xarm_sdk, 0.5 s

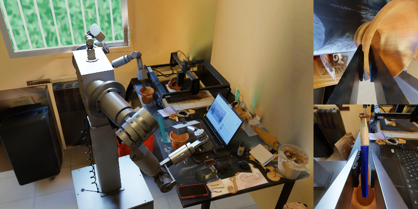R 423 -158 200, 0 90 -43, 100 0 0, 11. L 419 504 106, 0 -48 -88, 0 -88 48, 6. Camera -259 -1455 1356, 31 77 -56, 93 -37 0
right.set_servo_cartesian([422.6, -158.3, 199.9, 179.9, -64.2, 90.1])
right.set_gripper_position(96)
left.set_servo_cartesian([419.1, 503.9, 105.7, 151.2, 0.0, -0.1])
left.set_gripper_position(56)

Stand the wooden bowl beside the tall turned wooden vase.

right.set_servo_cartesian([423.1, -158.2, 165.8, 179.8, -64.2, 90.1])
right.set_gripper_position(0)
left.set_servo_cartesian([407.6, 491.7, 130.8, 151.2, 0.0, 0.0])
left.set_gripper_position(0)
